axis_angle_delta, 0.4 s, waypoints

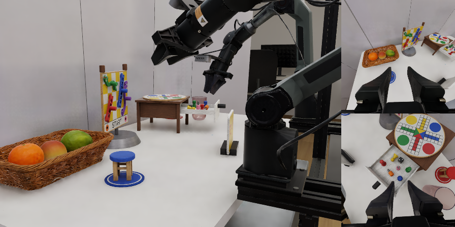R 350 -286 150, 27 43 -86, 86 -51 1, 33. L 233 272 278, 82 -20 -54, -24 -97 0, 39. Camera -123 877 282, 48 -86 -18, -87 -49 0

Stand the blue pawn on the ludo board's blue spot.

right position: 0.9 1.8 -3.7; rotation: -0.12 0.22 0.97 2.2; gripper: 3.2
left position: 0.0 0.0 0.0; rotation: 0.21 -0.98 0.02 0.1; gripper: 4.0
